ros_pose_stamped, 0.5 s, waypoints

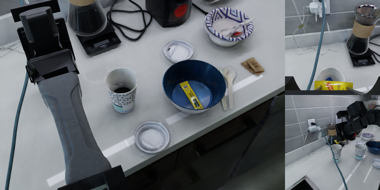R 441 388 201, 66 56 -50, 65 -76 -1, 49. Camera -2 -5 813, 54 19 -82, 33 -94 0
pose: {position: {x: 0.4412, y: 0.3885, z: 0.2009}, orientation: {x: -0.814, y: -0.297, z: -0.468, w: 0.175}}
gripper: {position: 0.0492}

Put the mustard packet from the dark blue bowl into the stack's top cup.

pose: {position: {x: 0.4394, y: 0.3990, z: 0.1923}, orientation: {x: -0.811, y: -0.312, z: -0.464, w: 0.174}}
gripper: {position: 0.0462}
